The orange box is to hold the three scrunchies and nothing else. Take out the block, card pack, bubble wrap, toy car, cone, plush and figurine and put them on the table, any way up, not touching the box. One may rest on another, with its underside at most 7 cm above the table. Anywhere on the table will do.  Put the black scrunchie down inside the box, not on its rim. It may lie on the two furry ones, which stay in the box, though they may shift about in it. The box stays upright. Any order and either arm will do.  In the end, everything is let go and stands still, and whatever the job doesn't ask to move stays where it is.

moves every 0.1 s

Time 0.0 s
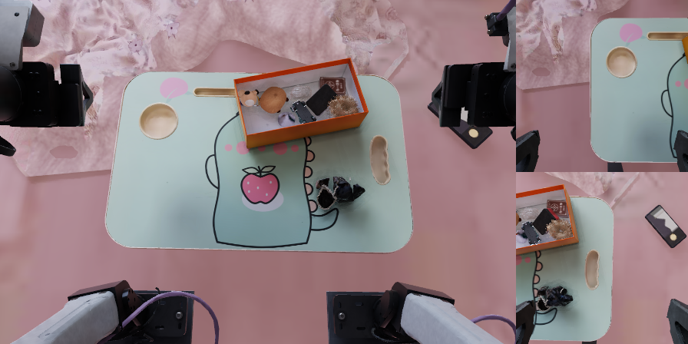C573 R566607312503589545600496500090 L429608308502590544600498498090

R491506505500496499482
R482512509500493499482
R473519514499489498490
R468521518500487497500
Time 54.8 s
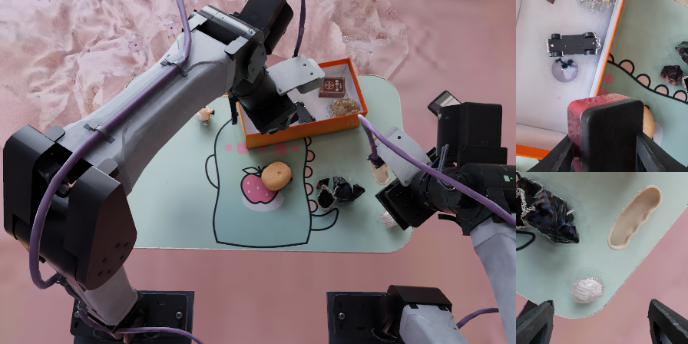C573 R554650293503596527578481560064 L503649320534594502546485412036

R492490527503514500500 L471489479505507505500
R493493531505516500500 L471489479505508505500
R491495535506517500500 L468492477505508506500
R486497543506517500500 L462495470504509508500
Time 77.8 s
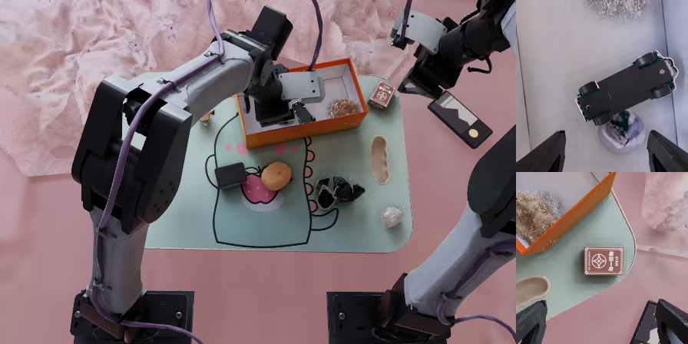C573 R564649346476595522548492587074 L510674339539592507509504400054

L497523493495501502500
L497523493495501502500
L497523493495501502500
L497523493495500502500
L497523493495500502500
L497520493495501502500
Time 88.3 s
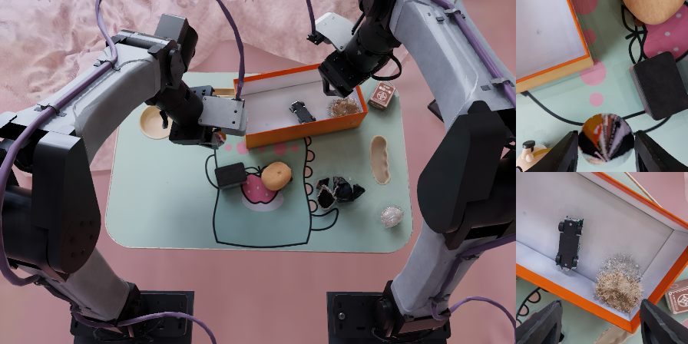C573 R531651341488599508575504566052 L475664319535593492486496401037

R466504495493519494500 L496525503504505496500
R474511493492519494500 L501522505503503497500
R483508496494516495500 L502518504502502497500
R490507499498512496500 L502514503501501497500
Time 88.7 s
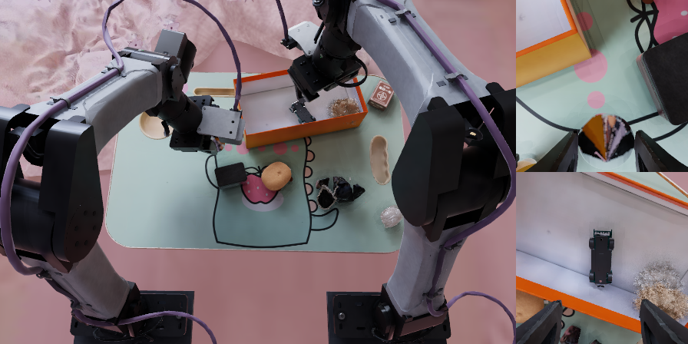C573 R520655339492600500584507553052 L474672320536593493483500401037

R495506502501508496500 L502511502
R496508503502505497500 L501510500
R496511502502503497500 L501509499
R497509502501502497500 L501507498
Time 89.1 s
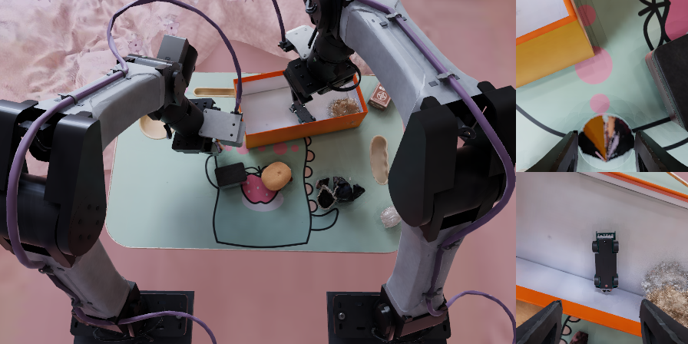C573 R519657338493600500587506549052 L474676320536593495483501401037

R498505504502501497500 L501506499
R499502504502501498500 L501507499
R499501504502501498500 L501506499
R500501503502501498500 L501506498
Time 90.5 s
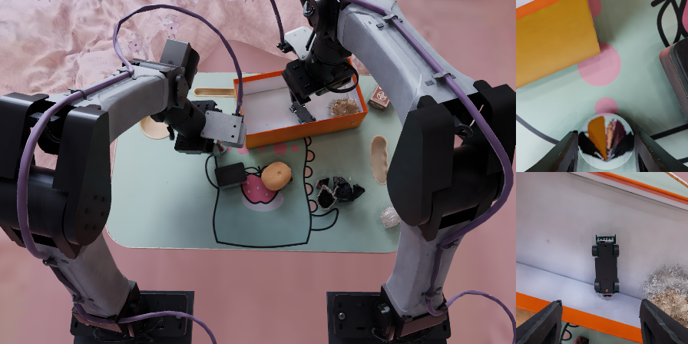C573 R518658339493600501587506548052 L475679321536593495482502402037

L500499496
L500499496
L500499496
L500499496
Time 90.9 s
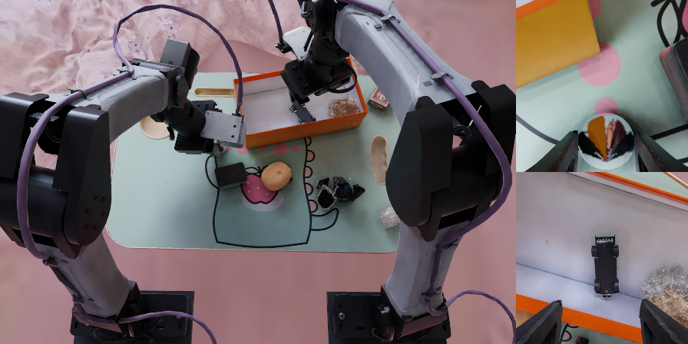C573 R518658339494600501587504548052 L475679321536593495482502402037

L500499496
L500499496
L500500497
L500500497
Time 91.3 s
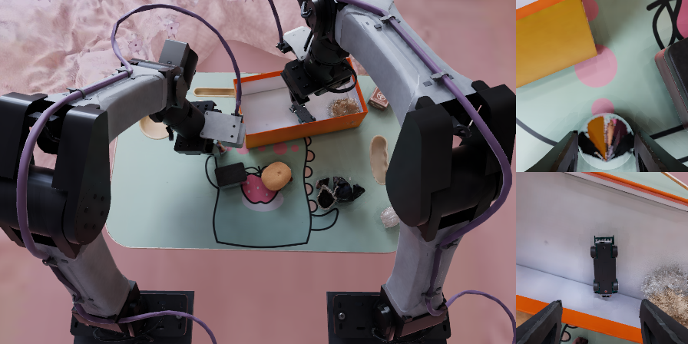C573 R518658339494600502588504548052 L475679321538592494483500401037

hold
hold
hold
hold
R500510500500499500500 L500500500501501501518
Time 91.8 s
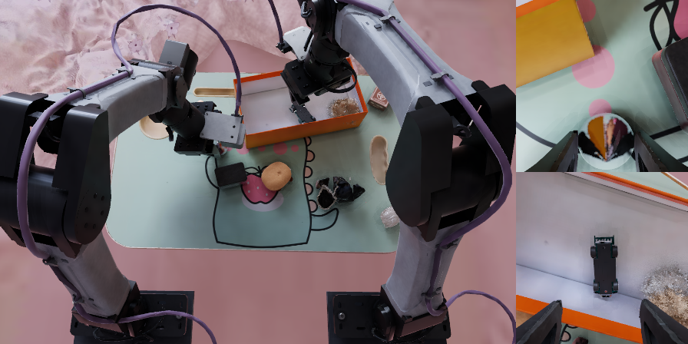C573 R518658339494600502588504548052 L475679320538592493483500401040

R499521500 L500500500501501501518
R500531498500498500500 L500500501501501500511
R500536497
R499528499
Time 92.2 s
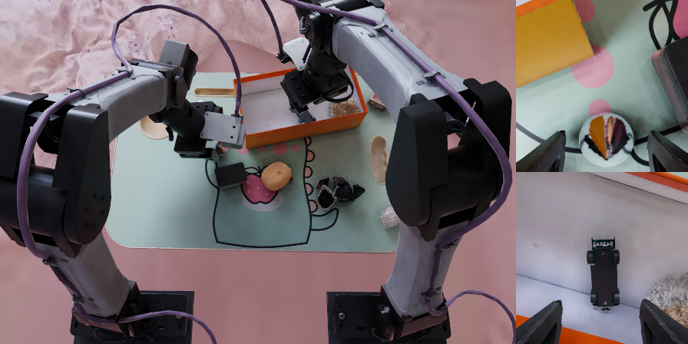C573 R518665338495600501588504548052 L475679320538592493482500402054

R498525502501497500500
R498523502
R499521500
R500521498
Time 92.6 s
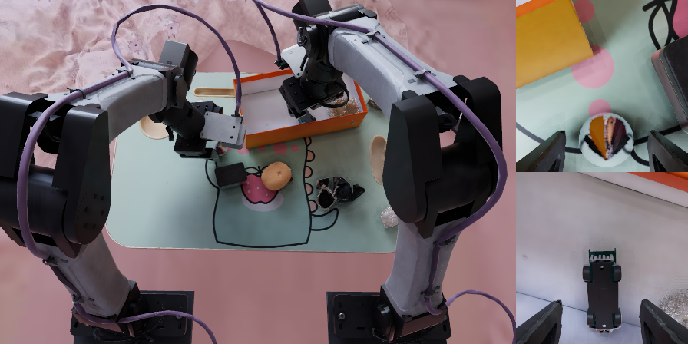C573 R518670339494600503587504549052 L475679320538592493482500402054

R500519498
R501518498
R501515498
R501515497
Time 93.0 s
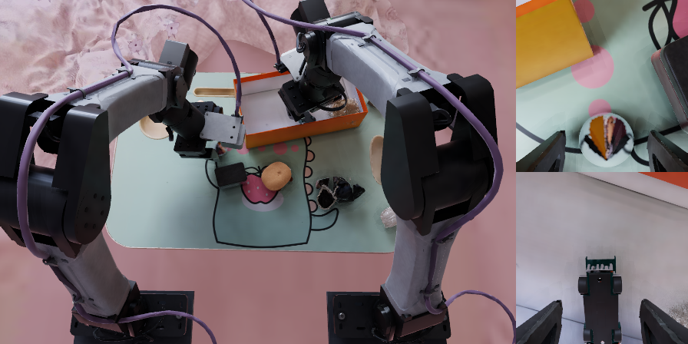C573 R518674340494600504587504549052 L475679320538592493482500402054

R501515497
R501515496498498499500
R501512496497498499500
R501508497498498499500
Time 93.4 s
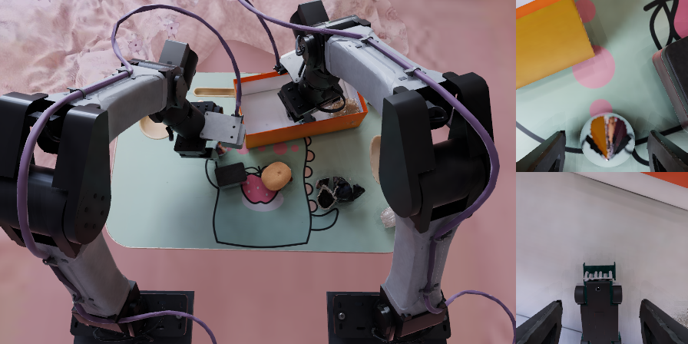C573 R518676340494600503587504549052 L475679321538592493482500402054

R501506497498498499500
R501504497
R501504497
R501504497
R500504497
R500504497
R500504497
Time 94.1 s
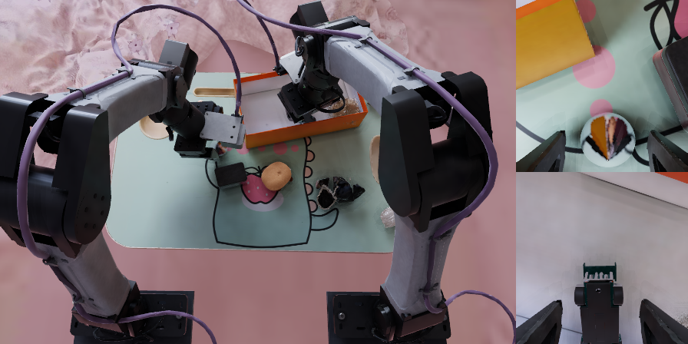C573 R517676340494600503587504550052 L475679321538592493482501402054

R501504497
R501504497
R501503498
R501503498
R501502498
R501502498
R501502498
R501502498
R501502498
R501502498
R501501498
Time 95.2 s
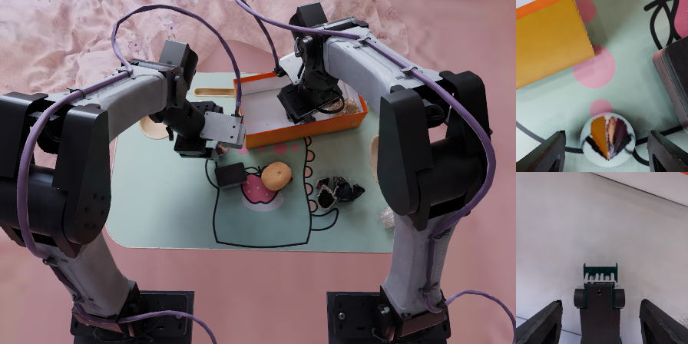C573 R517677339494600502586504551052 L475679321538592493482501402054

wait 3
R500500499499500500495
R500500499499500500495
R500500500500500500492
R500500501500500500492
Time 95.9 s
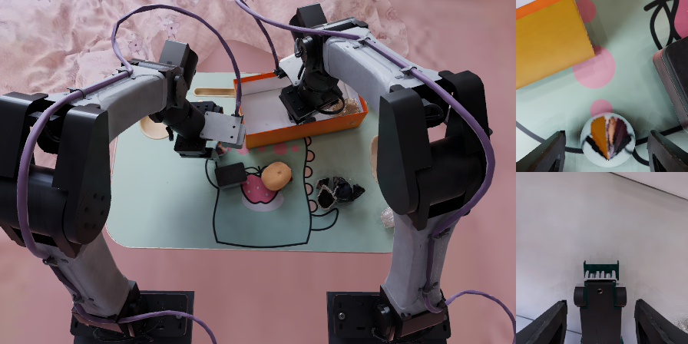C573 R518677339495600501586504551044 L475679321538592493482501402054

R500499501500500500492
R500499501500500500492
R500499501500500500492
R500499502501500500492
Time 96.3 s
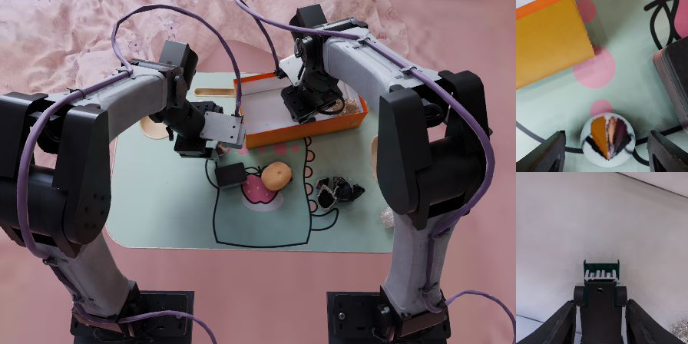C573 R518677339495600501586504551032 L475679321538592493482501402054

R500499502501500500492
R500499502501500500492
R499499502501500500492
R499499502501500500495
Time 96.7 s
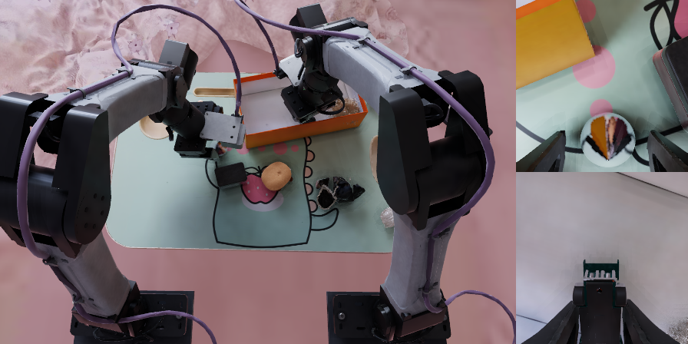C573 R518677339495600501586504551029 L475679321538592493482501402054

R499499502501500500495
R499499502501500501506 L499491499
R499499502 L500483499
R499492503 L500468499
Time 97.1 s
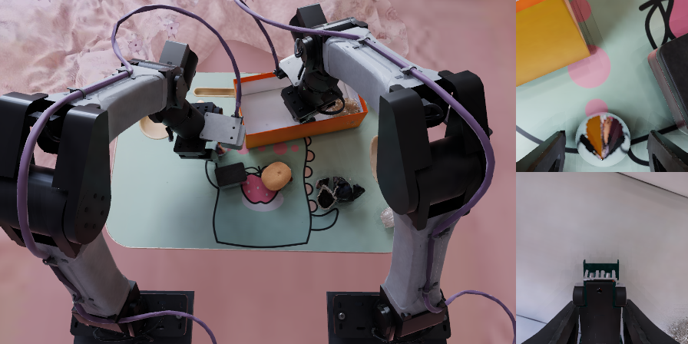C573 R518677339495600501586504551029 L475679320538592492482499402054

R499484505 L500453501
R499483505 L501453504
R499470508 L498447502502499500500
R499460507 L493444497
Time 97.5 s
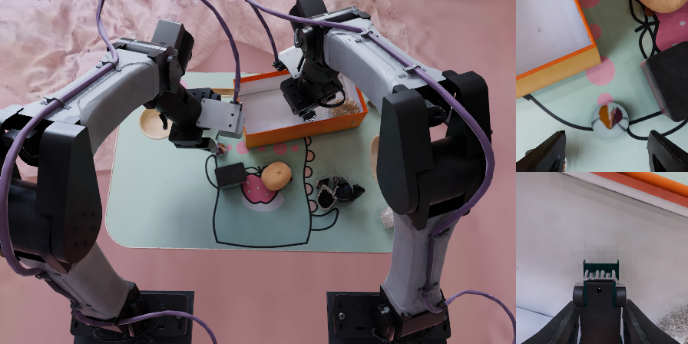C573 R517673340494600502586504551029 L475668321538592494482501402054

R499451506499498500500 L484450496499494500500
R499450503499495499500 L476458496499489500500
R501454496497493498500 L471469495499486500500
R502472490495494498500 L480479496498489500500
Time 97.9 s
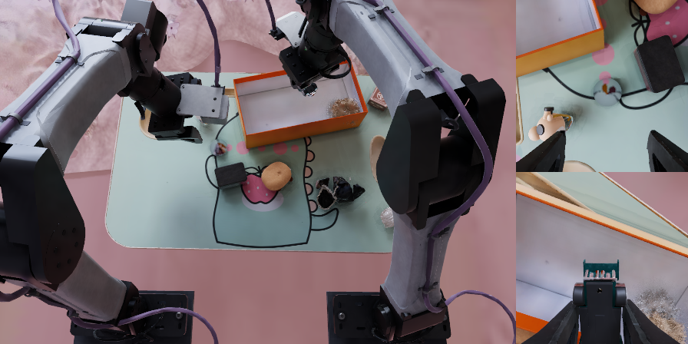C573 R515655346493600507584502555029 L468656321538592497491501400054

R499483474494491498500 L481485497499489500500
R496491459494489498500 L479488498500489500500
R493488451496486498500 L474489499501486500500
R491481450501485500500 L476490499501488500500
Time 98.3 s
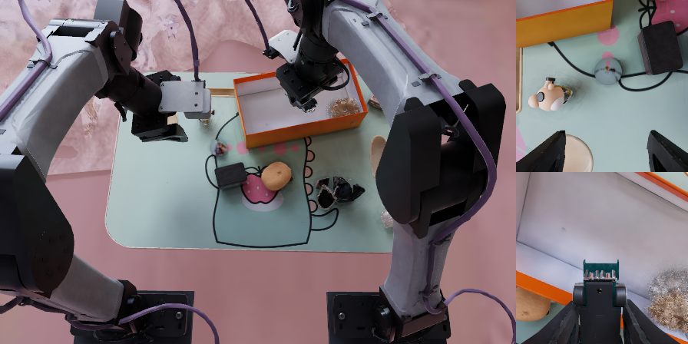C573 R514656334497600497577504563029 L460654321538592500503499400054

R491478455505485501500 L482491499501490500500
R492483457506486502500 L487492500501492500500
R494489472505490502500 L492493499501494500500
R493493473505490502500 L495492499501496500500
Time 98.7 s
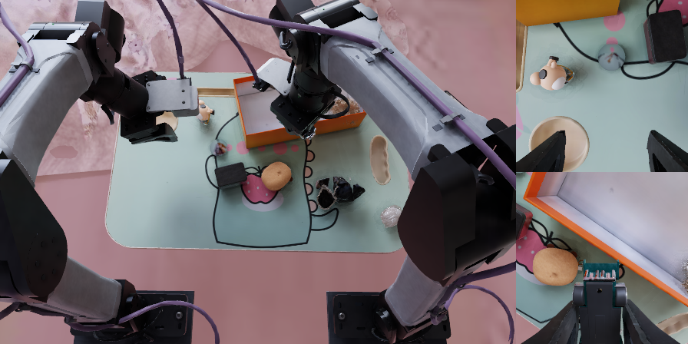C573 R511652320497600498567504574029 L456654321538593502509499400054

R492494471505489502500 L498492500
R491494461505487502500 L499493500
R492491471505489503500 L499493500
R493491472505490503500 L499492500
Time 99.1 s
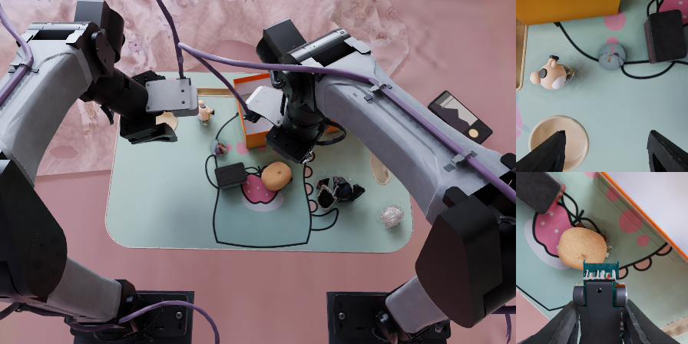C573 R509653308498600498558503582029 L456654321538593502509499400054

R493493470505490503500 L499492500
R492496460504487502500 L499493500
R493494469504490502500 L499493500
R493496471504490502500 L499492500
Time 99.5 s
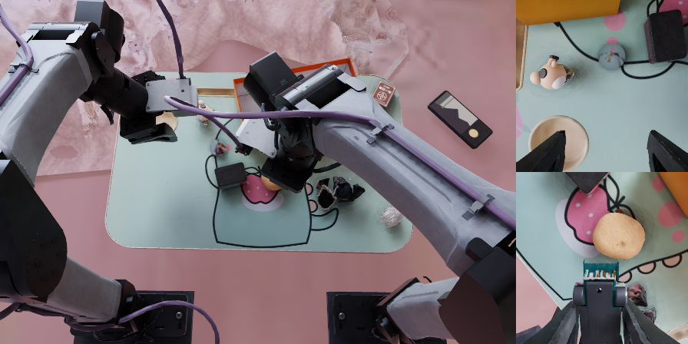C573 R506653297498600499547502588029 L456654321538593502509499400054

R493500470504490502500 L499493500
R493504460503488502500 L499493500
R494501470503491503500 L499492500
R495511480503492503500 L499493500
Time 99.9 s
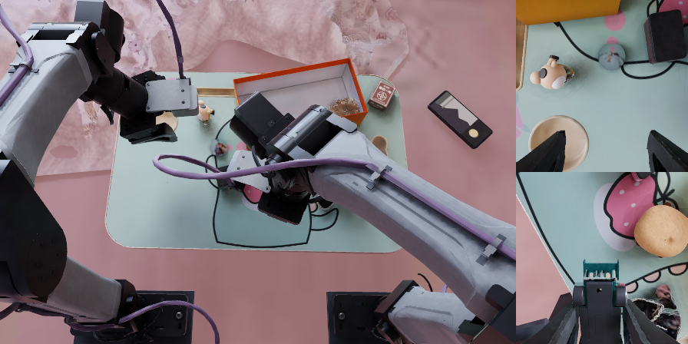C573 R504655285498600499535501594029 L456654321538593502509499400054

R495523487503491503500 L499492500
R495533485503489502500 L499492500
R495533491503491503500 L499493500
R493528500504495504500 L499493500
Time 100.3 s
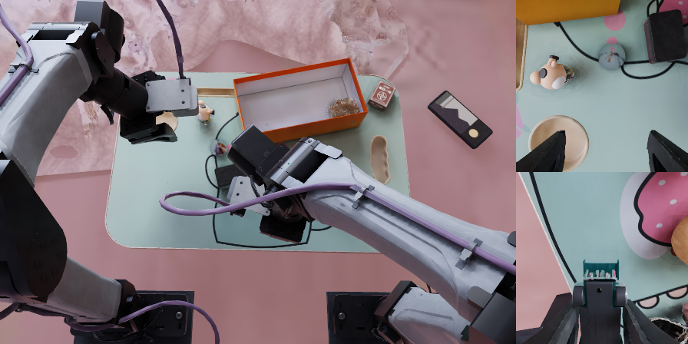C573 R505665279500600499526501597029 L456654321538593502509499400054

R493524506504499505500 L499492500
R494519506503500504500 L499493500
R495516504503500503500 L499493500
R496513503502500503500 L499493500
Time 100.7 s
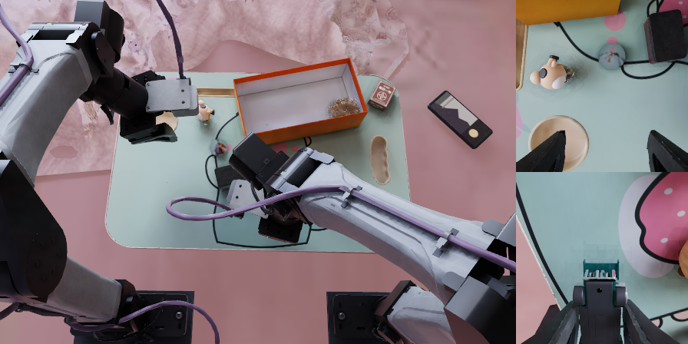C573 R504671280498600501525500597029 L456654321538593502509499400054

R497513502502500503500 L499493500
R498511501 L499492500
R498510501 L499493500
R497509502 L499495500
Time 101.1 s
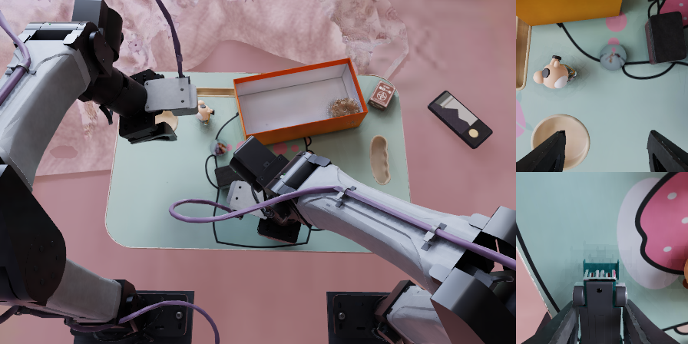C573 R503674281497600501525499597029 L456653321538593504510500401054

R498508501 L499497499
R499508500 L499497499
R499508500 L499497499
R499506500 L499497499
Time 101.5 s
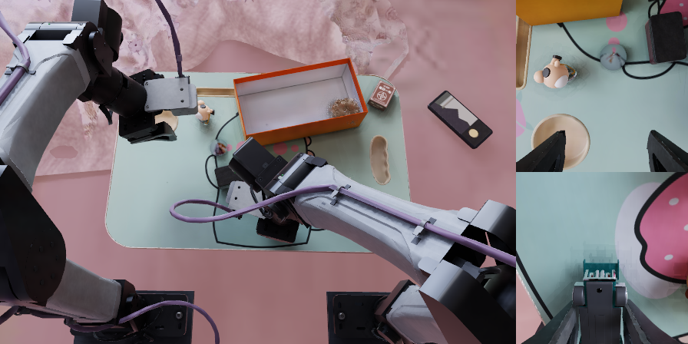C573 R502676281496600502525499597029 L456653321538593504511500401054

R500504499 L499497499
R500502499 L499497499
R501501498 L500497500
R501501498
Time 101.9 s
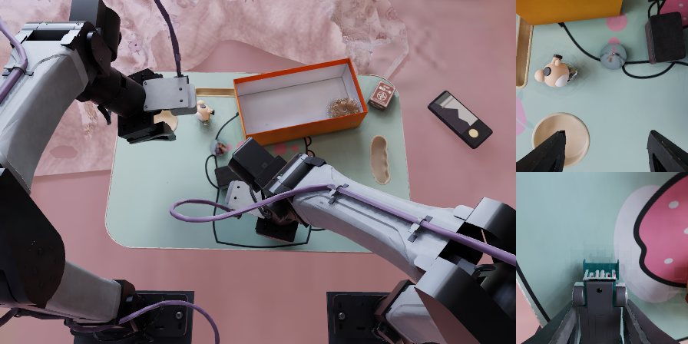C573 R502677282496600502525499597029 L456652320538593504511500401054

R501501498
R501501498
R501501498
R501501498500500500518
R501501498500500500518
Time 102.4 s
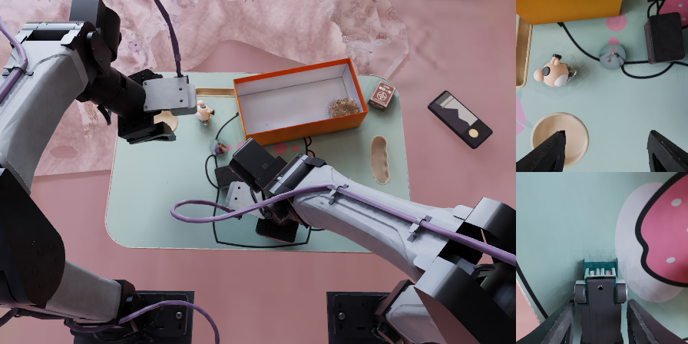C573 R502677281496600502525499597041 L456652320538593504511500401054

R500500499500500501512
hold
hold
hold
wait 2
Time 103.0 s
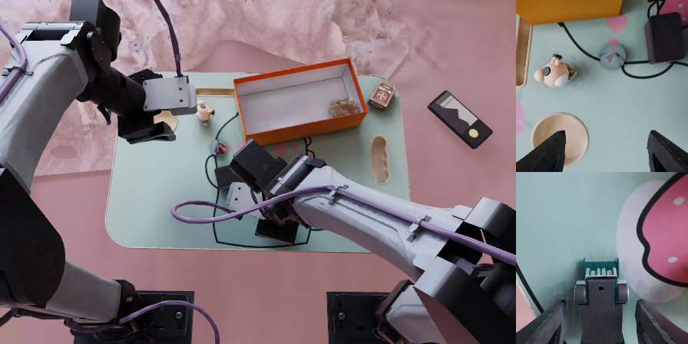C573 R503677281496600502525499597047 L456652320538593504511500401054

R500489500
R499479500
R500465500
R499453501
